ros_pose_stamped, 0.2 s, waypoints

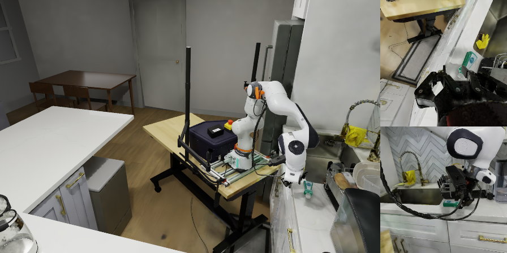R 486 -162 306, -12 42 -90, 40 85 34, 53. Camera 998 -1245 1178, -72 53 -44, 60 80 0
pose: {position: {x: 0.4864, y: -0.1622, z: 0.3062}, orientation: {x: -0.186, y: -0.957, z: -0.198, w: 0.099}}
gripper: {position: 0.0527}

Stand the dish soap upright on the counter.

pose: {position: {x: 0.5008, y: -0.1281, z: 0.3116}, orientation: {x: -0.285, y: -0.917, z: -0.212, w: 0.182}}
gripper: {position: 0.0678}
